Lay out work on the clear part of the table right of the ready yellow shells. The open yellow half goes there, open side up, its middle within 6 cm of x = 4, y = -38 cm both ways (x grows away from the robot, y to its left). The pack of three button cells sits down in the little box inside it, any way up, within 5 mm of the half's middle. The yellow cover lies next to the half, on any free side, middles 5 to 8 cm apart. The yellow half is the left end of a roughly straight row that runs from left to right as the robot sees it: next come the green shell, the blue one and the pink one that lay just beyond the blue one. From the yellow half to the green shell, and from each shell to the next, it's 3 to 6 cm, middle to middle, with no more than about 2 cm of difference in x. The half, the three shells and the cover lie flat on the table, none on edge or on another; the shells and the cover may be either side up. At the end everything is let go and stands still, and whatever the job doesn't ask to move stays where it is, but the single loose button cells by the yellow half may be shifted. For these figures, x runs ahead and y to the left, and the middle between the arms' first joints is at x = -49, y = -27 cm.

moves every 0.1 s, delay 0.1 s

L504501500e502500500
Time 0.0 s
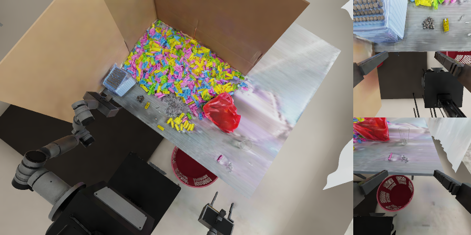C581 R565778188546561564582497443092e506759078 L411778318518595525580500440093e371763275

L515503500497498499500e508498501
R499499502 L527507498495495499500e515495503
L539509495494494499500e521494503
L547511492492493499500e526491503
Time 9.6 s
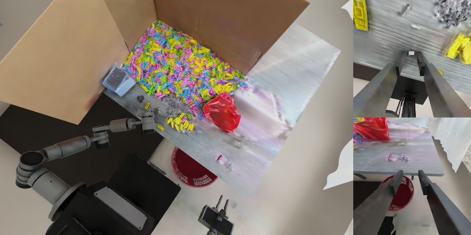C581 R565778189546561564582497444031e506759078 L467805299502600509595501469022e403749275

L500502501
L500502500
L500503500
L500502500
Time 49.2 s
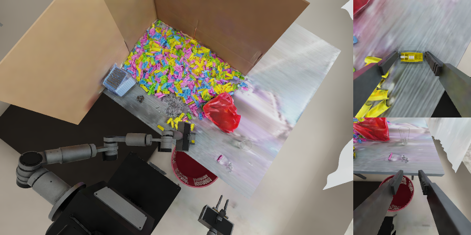C581 R565778189546561564582497444031e506759078 L527803268548588496491500400054e420741262

L496479502500507501482
L492471502501515502482
L496482502501509501491e501486515
L500496501e500494508
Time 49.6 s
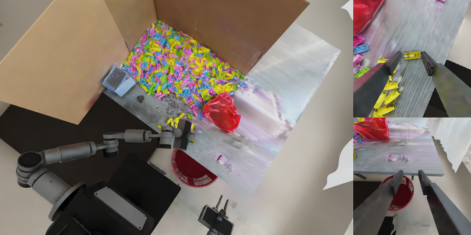C581 R565778189546561564582497444031e506759078 L525794269546588491479501402038e421737265

hold
hold
hold
L495501502499501501500e498502502
L482502507499505502500e490509506
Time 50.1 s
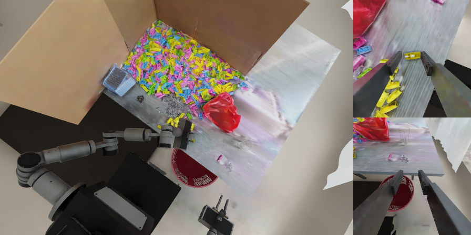C581 R565778189546561564582497444031e506759078 L525794269545589491478501402037e420737267

L464504514499509502500e480519510
L448505520498511503500e471526512
L437505525499513503500e466527513
L430503527500514502500e462527512
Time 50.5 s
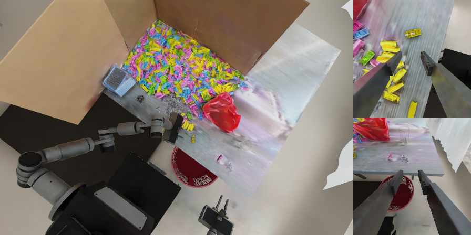C581 R565778189546561564582497444031e506759078 L507794276540590483464498407037e411744271

L427502527501514502500e462525509
L432501525502513501500e465521507
L444500518502510501500e471516504
L466501511502506501500e482509502
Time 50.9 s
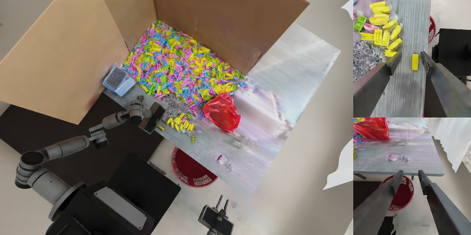C581 R565778189546561564582497444031e506759078 L477794286534591477445499416037e397753275

L487501504e493504501
L498500500
hold
hold
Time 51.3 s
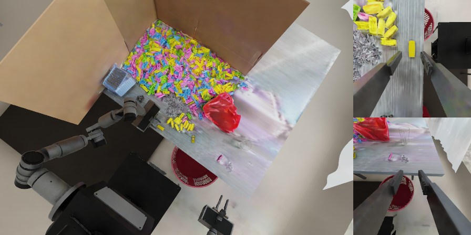C581 R565778189546561564582497444031e506759078 L472795288533592477442500418037e393755275

hold
L504510498e499503497
L512527493499499500500e500507490
L513530491e500507489
L506514495e500504494
L501502499
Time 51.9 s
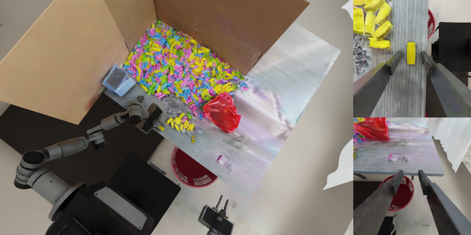C581 R565778189546561564582497444031e506759078 L475804286532591476443499418037e393757273

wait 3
L500501500
L500502500
L500502500
L500503501
L500503501
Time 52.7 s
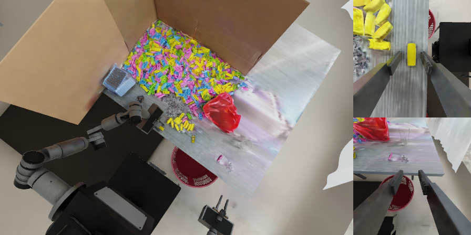C581 R565778189546561564582497444031e506759078 L475804286533591476443499418037e393757272

L499502500
L500501499
L501501499
L502502499
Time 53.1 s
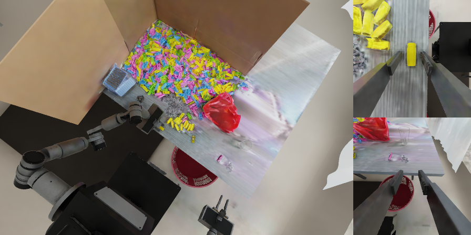C581 R565778189546561564582497444031e506759078 L475805286533591476443499418037e393757272

L501501499
L500501499
L500502500
L500502501
L500500500
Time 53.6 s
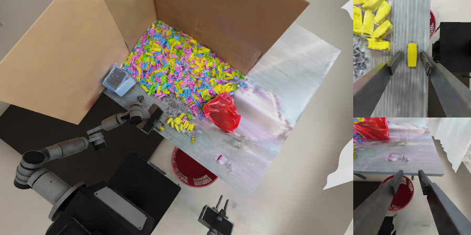C581 R565778189546561564582497444031e506759078 L476805286533591476443499418036e393757272

L500500500
L500500500
L499499500
L499499500
hold
L499500500500500500473
L499500500500500500473
L500500500500500500483
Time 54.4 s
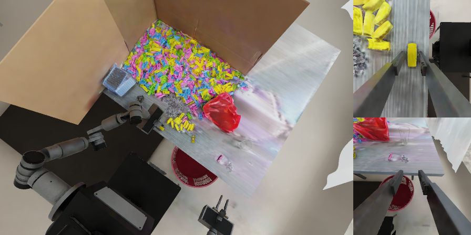C581 R565778189546561564582497444031e506759078 L476805286533591476443499418026e393757272

L500500500500500500491
L500500500500500500491
L500500500500500500492
L500496499
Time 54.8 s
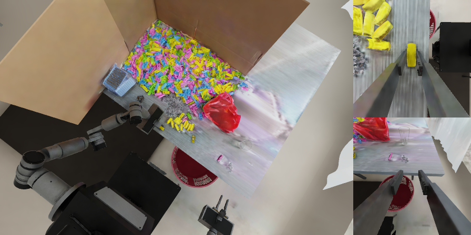C581 R565778189546561564582497444031e506759078 L476805286533591476443499418018e393757272

L501492499
L501490500
L500488500
L502486499500496500490
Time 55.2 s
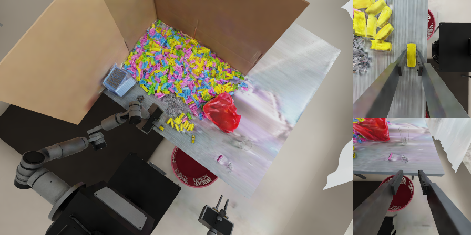C581 R565778189546561564582497444031e506759078 L475802285533592476443499418018e394757272

L504484498500492500490
L503491498501496500490
hold
hold
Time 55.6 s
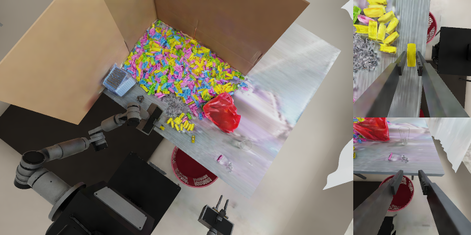C581 R565778189546561564582497444031e506759078 L477797285535591479449500414018e396756272

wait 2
L508500496499499500490e503498500
L529501486499496500490e514492499
L552501475499493500490e526484497
L562501468499491500490e533478495
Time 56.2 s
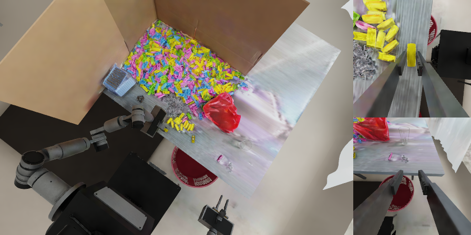C581 R565778189546561564582497444031e506759078 L485798280535591479452498412018e400754271

L560500468501491499490e533476494
L549499474502493499490e528478494
L530499485502495499490e518485496
L511498495e507494498
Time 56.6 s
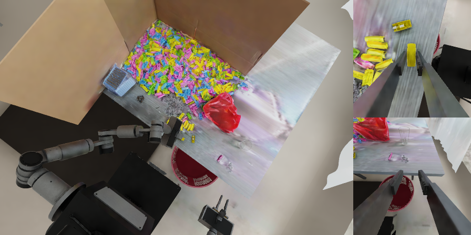C581 R565778189546561564582497444031e506759078 L508798268538591485464499407018e412745269

hold
hold
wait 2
L500506501500503500490
L499512503500506500490
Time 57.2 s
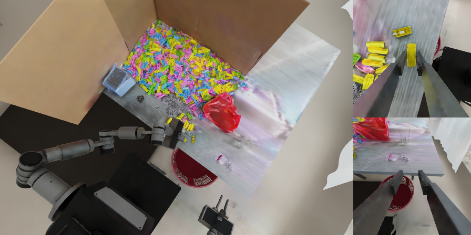C581 R565778189546561564582497444031e506759078 L510799268538591486464500407018e413744269

L498511503500506500490
L498511501
L498512500
L499508500
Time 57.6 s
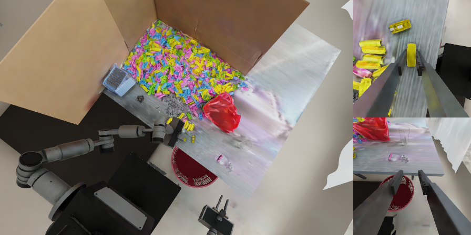C581 R565778189546561564582497444031e506759078 L509803269537591483458501409018e413744270

L500504500
L500502500500500500514
L500501500500500500509
L500497500
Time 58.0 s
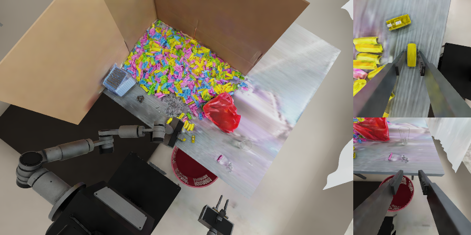C581 R565778189546561564582497444031e506759078 L509805269537591483458500409025e412745269

L500493500
L500490500
L500488500
L482481507500494500534
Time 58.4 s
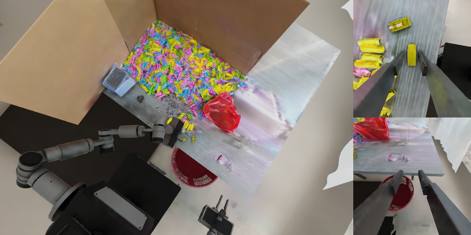C581 R565778189546561564582497444031e506759078 L509802269537591483458500409027e411745270

L464474514500488500534
L459474517500487501523
L458475516500487501510
L459473516500487500500
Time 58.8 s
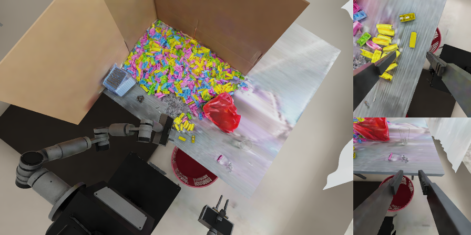C581 R565778189546561564582497444031e506759078 L495790274539591489474500404060e403750273

L458473517500487500500
L459474517500487500500
L459474516500487500500
L459473516500488500500
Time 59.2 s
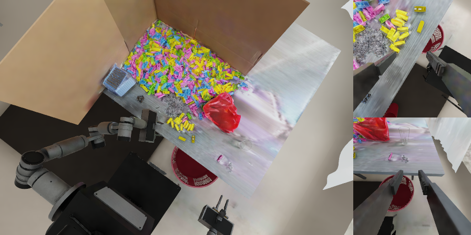C581 R565778189546561564582497444031e506759078 L477778281541591497494500400060e395754276

L459473516500487500500
L459473516500487500500
L460473516500487500500
L478484509501493500500
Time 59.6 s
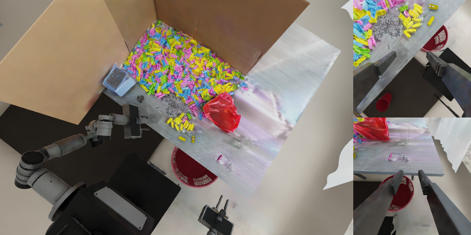C581 R565778189546561564582497444031e506759078 L461768287540591504511500401060e392754278

L495496502
hold
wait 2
R499502503e501501502
R496506510501498502500e503505507
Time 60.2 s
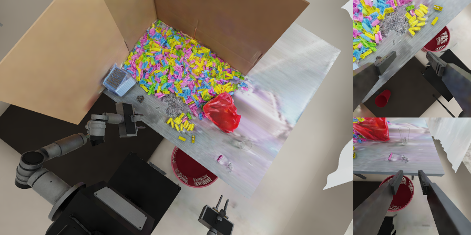C581 R565778189546561564582497444031e506759078 L455764289540591508518500402060e392753279

R492511520502495504500e505510513
R488515530502493506500e508515521
R483518540503491508500e512518528
R477519550504488508500e515519533
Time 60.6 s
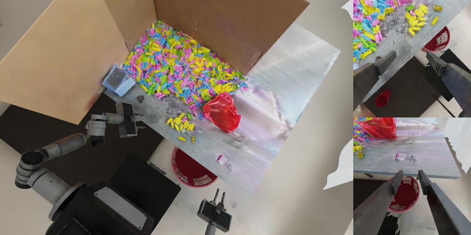C581 R560784199536562569587505451031e509764085 L455764289540591508518500402060e392753279

R471518558504486508500e517519539
R466516564504484508500e521519546
R462512568503481507500e524516550
R458510568503480505500e526512554
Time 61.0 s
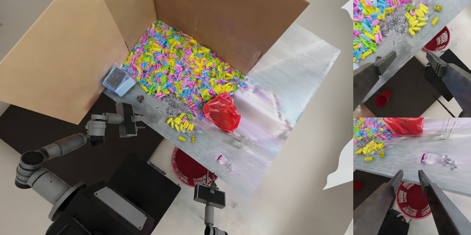C581 R548792221515562577593517469031e515771099 L455764289540591508518500402060e392753279

R455505568503478503500e527507556
R455504565502478502500e528502559
R459500562501478500500e530496561
R463501555500479497500e530490560
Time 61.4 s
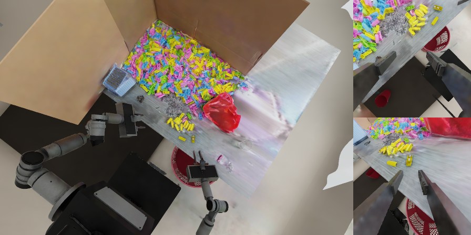C581 R526796253482559578597523505031e528774127 L455764289540591508518500402060e392753279

R472499551500481495500e529484558
R480501544498482493500e528478556
R490499539498484492500e526474552
R499498535498487491500e524471547
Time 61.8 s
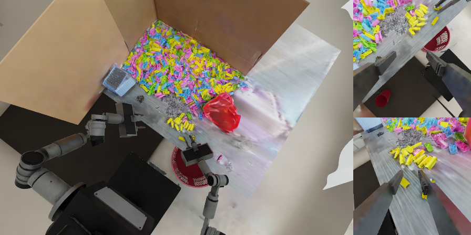C581 R515797273465563569593515533031e540767152 L455764289540591508518500402060e392753279

R508497532498490490500e521469542
R515495528498491490500e518468537
R519493524499494491500e515470531
R520492520499496492500e512473525
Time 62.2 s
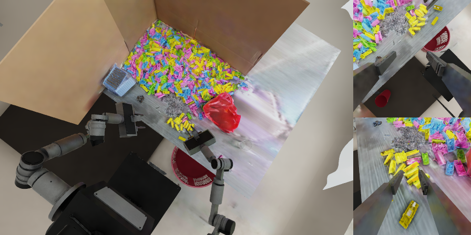C581 R518796286465570562588503547031e548754169 L455764289540591508518500402060e392753279

R520492516499497493500e509477520
R516493512499498495500e506483514
R509495507e503490508
R503498502e501497502
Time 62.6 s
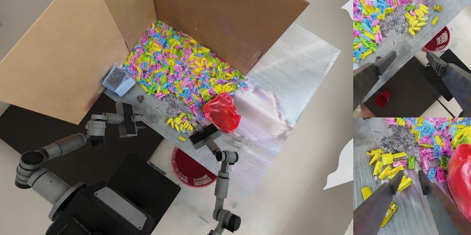C581 R526793292469574559586496550031e552746177 L455764289540591508518500402060e392753279

hold
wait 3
R498504503e497500503
R495513510500498500500e490498510
R493520514500496500500e484497515
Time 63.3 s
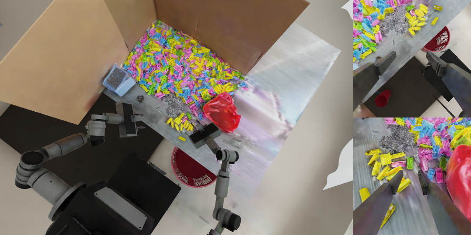C581 R526794293469574559586496551031e552745178 L455764289540591508518500402060e392753279

R493516510e487497512
R495506504e495499504
hold
hold
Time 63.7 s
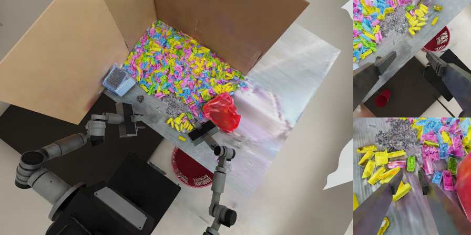C581 R523800297466575558584496554031e547744182 L455764289540591508518500402060e392753279

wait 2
R500501500
R499502501
R499503501
R498503500
R498503500
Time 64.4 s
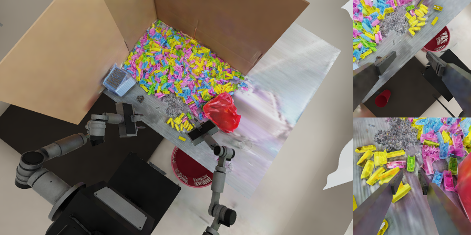C581 R523801297467574558584496554031e546744182 L455764289540591508518500402060e392753279

R498504500
R499503500e492504500
R499502501e491504501
R498502502
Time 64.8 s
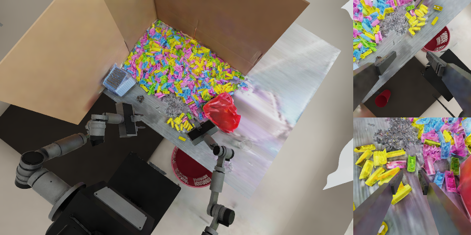C581 R522802298466574558584496554031e545745182 L455764289540591508518500402060e392753279

R499502502
R499503502
R499503502
R500500500
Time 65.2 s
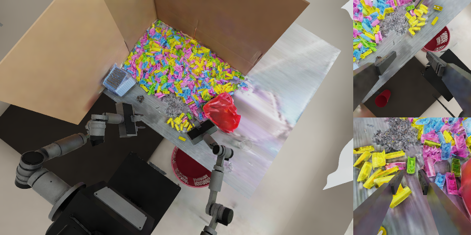C581 R522803299466574558584496553030e543745183 L455764289540591508518500402060e392753279

R500500500
hold
hold
hold
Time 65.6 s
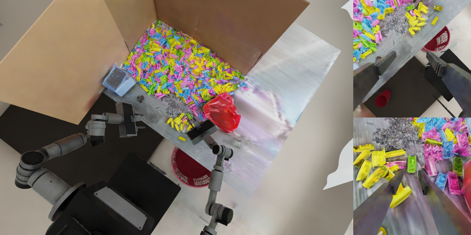C581 R522803298466574558584497554030e543745183 L455764289540591508518500402060e392753279

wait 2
R501500499
R502499498
R503499498
R502499499
R500501500
R499502502
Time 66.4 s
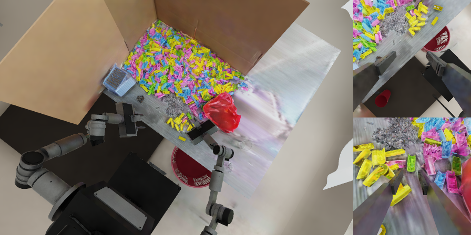C581 R522803298466574558584496554030e543745183 L455764289540591508518500402060e392753279

R498502503
R498502502
R499501502e492502503
R499501503e491502503
